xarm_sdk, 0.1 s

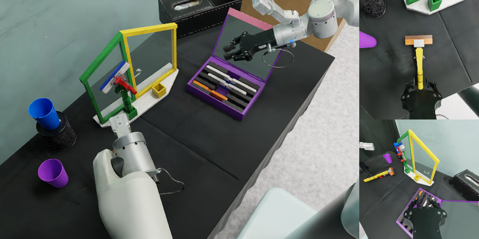R 497 -158 182, 70 51 -50, 59 -81 0, 22. L 449 281 79, 13 -7 -99, -44 -90 0, 39. Camera 213 419 840, 33 -40 -86, -78 -63 0
right.set_servo_cartesian([497.3, -158.3, 182.1, 179.7, -59.8, 36.6])
right.set_gripper_position(270)
left.set_servo_cartesian([449.2, 280.8, 79.3, 179.9, -8.3, -25.8])
left.set_gripper_position(480)

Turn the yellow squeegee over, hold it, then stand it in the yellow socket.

right.set_servo_cartesian([497.3, -158.3, 182.2, 179.5, -59.8, 36.8])
right.set_gripper_position(272)
left.set_servo_cartesian([449.4, 280.2, 79.3, 179.8, -8.4, -25.8])
